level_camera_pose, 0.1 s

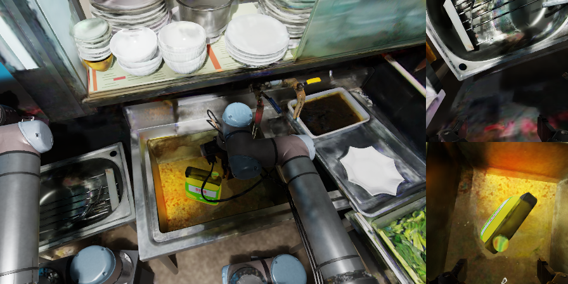R 49 805 425, -10 99 3, -36 -6 93, 88. L -562 655 487, 1 87 49, -100 0 2, 87. Camera 1087, 2 83 55, 100 -3 0
R512701356490599503464494593088 L359664372501587549400500502087

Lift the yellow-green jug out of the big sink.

R506706358491600499494501600088
